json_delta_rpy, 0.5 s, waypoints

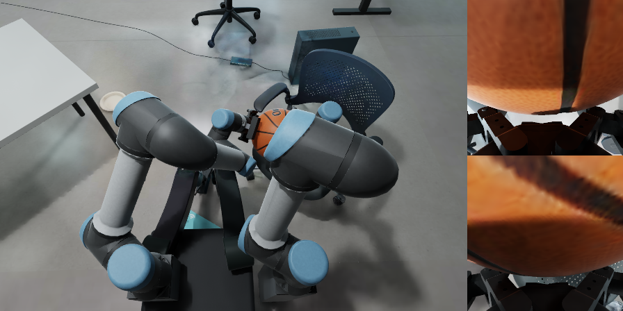R 494 -351 659, 16 7 -98, 89 -44 11, 85. L 608 -150 649, 42 -50 -76, -72 32 -61, 85. Camera -123 -32 1622, 51 -2 -86, -3 -100 0

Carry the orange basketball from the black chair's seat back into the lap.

{"right": {"position": {"x": -11.8, "y": 28.6, "z": 5.1}, "rotation": {"roll": 1.6, "pitch": 1.1, "yaw": 1.8}}, "left": {"position": {"x": -22.5, "y": 21.4, "z": 6.5}, "rotation": {"roll": 0.5, "pitch": 1.8, "yaw": 0.9}}}
